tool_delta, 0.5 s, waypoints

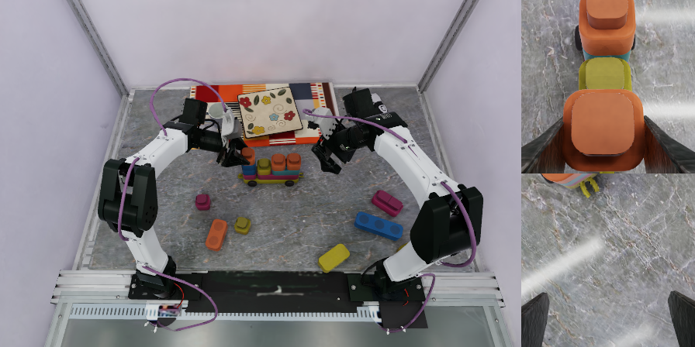R 172 791 493, -48 82 30, 52 0 86, 74. L -64 810 519, 94 35 -1, -2 1 -100, 42. Camera 951, -3 87 49, 100 3 0

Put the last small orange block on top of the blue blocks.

R498501487500499501484 L499500500500500500534
